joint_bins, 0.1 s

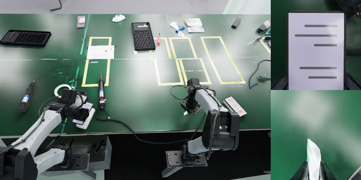R joints -6 82 52 -53 7 46, 251 -359 66, 10 -13 -99, -79 -61 0, 15. L joints -11 62 39 -43 3 6, 237 253 87, 38 -14 -91, -32 -95 1, 64. Camera -170 -12 903, 57 -4 -82, -4 -100 2

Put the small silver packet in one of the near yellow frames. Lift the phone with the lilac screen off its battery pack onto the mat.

128 128 128 128 128 128 23 128 128 128 128 128 128 150
